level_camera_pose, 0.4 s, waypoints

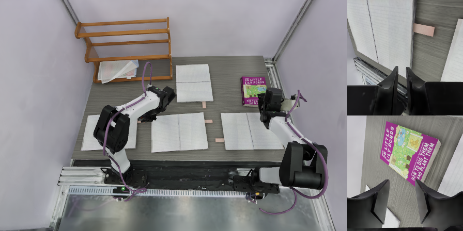R 414 817 522, 47 52 71, 24 70 -67, 40. L -200 848 440, -57 77 27, 81 58 4, 10. Camera 949, -4 88 47, 100 5 0
R603704380547552571524570433040 L450712360443577527581558504010

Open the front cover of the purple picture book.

R613713381555557561500573432039 L450715359434572523574567503010
